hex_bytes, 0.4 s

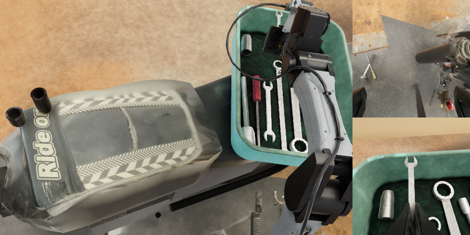R 360 617 595, 14 52 84, 99 -1 -15, 7. L -410 583 118, -13 89 44, 97 2 25, 98. Camera 752, 12 88 46, 99 -13 0

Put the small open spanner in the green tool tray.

68981D9227FF7F87FEFFF800800800800800800000
